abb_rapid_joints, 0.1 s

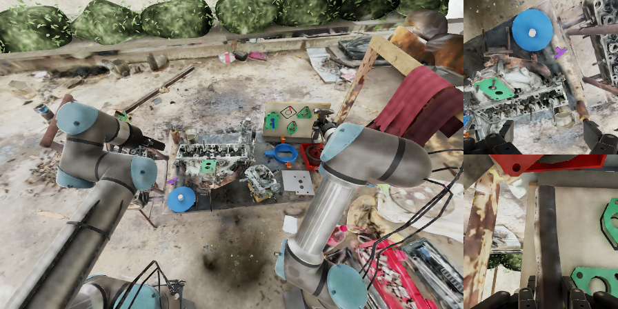R joints 56 -57 113 -214 -68 -10, 726 -507 206, 93 -16 -34, 16 99 -4, 34. L joints 75 -110 113 -124 -95 8, 480 285 376, 48 -23 -85, 42 91 0, 82. Camera -43 26 924, 63 -4 -77, -8 -100 -2
T_ROB_R: MoveAbsJ [56.4,-57.2,113.1,-214.5,-68.1,-10.4], vmax, fine, tool0;
T_ROB_R: g_MoveTo 33.8;
T_ROB_L: MoveAbsJ [74.7,-110.4,113.1,-124.1,-95.5,8.2], vmax, fine, tool0;
T_ROB_L: g_MoveTo 82.4;

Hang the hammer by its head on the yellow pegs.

T_ROB_R: MoveAbsJ [57.0,-54.8,110.2,-214.4,-68.3,-9.0], vmax, fine, tool0;
T_ROB_R: g_MoveTo 0.0;
T_ROB_L: g_MoveTo 81.8;
